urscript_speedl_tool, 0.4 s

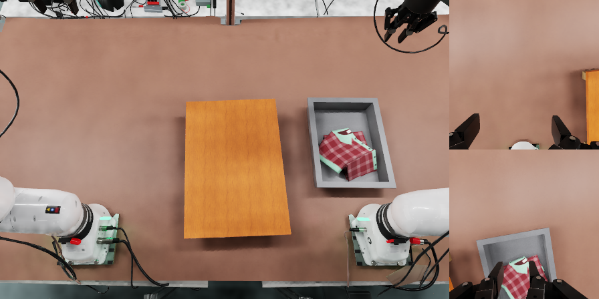R 509 648 603, 2 100 -1, 99 -2 -16, 36. L -459 560 615, 3 99 -11, 99 -4 -12, 90. Camera 1038, -1 94 35, 100 1 0

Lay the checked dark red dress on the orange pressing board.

speedl(in_tool([-0.133, -0.055, 0.189, 0.00, -0.03, 0.48]), a=5) # right
rq_move(153) # right
speedl(in_tool([0.000, 0.000, 0.000, 0.00, 0.00, 0.00]), a=5) # left
rq_move(0) # left
